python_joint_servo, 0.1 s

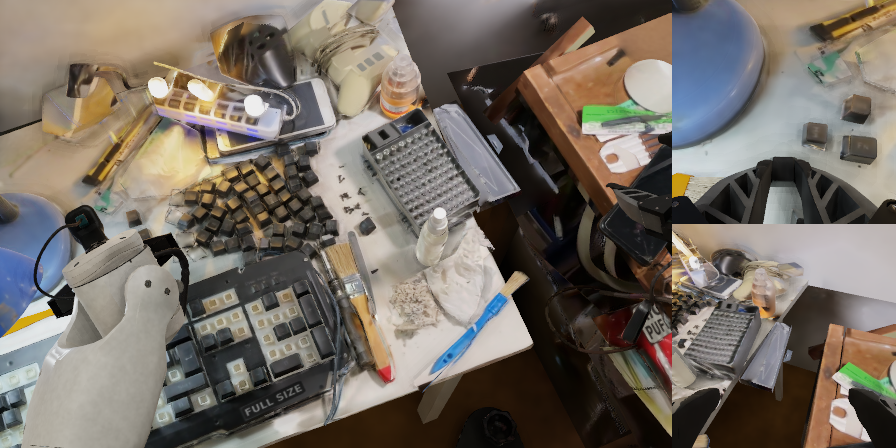R joints -105 -71 139 -113 -13 38 77, 353 -412 186, 75 28 -60, 36 -93 0, 82. L joints 62 -71 -50 -80 -78 38 63, 530 147 26, 53 11 -84, 19 -98 -1, 14. Camera 103 32 952, 37 -15 -91, -38 -93 0
right.servo_j([-1.829, -1.247, 2.429, -1.980, -0.233, 0.663, 1.347])
right.gripper.move(0.082)
left.servo_j([1.081, -1.246, -0.868, -1.402, -1.360, 0.669, 1.097])
left.gripper.move(0.014)

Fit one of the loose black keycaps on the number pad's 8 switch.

left.servo_j([1.095, -1.275, -0.880, -1.496, -1.398, 0.697, 1.201])
left.gripper.move(0.000)
